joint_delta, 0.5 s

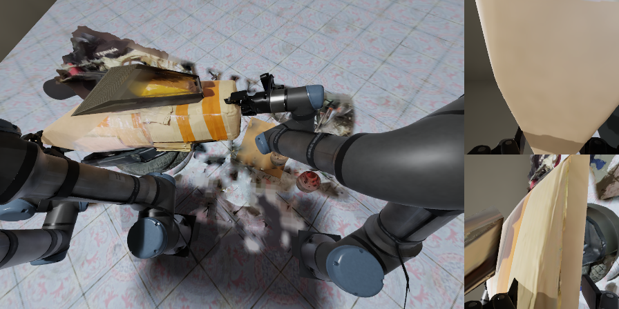R joints -57 -117 -116 24 139 57, 489 109 503, 7 95 -31, 17 -32 -93, 68. L joints 11 -106 -138 27 23 125, 293 796 502, 85 47 -23, -20 -11 -97, 56. Camera 84 5 1017, 37 11 -92, 12 -99 -7

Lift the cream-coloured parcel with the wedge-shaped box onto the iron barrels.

R477531446524498499459 L487524469491492518461
